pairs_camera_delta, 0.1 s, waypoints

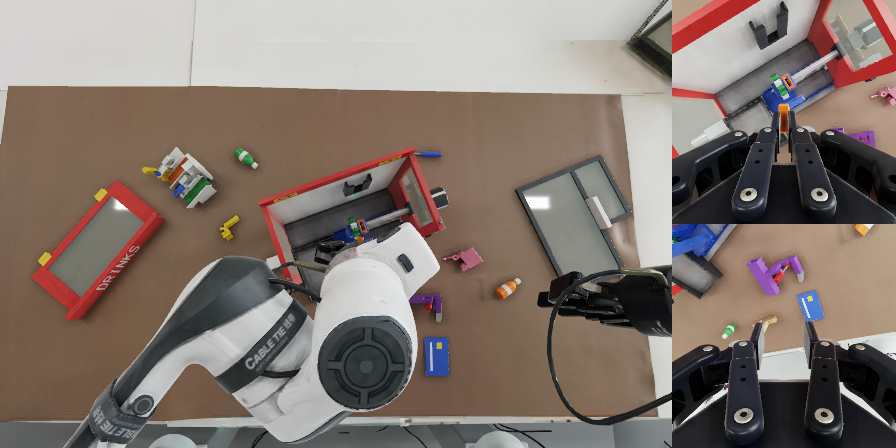R 313 114 524, -30 23 93, 90 40 19, 36. L 38 39 601, 5 -18 98, 98 19 -2, 10. Camera 890, 2 -14 -99

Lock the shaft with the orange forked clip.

R: position x=+36 y=-33 z=+21 rotation rx=+6.8 ry=+7.6 rz=-19.7 | L: position x=+16 y=-41 z=+46 rotation rx=-2.4 ry=-3.5 rz=-23.6 grip=-9
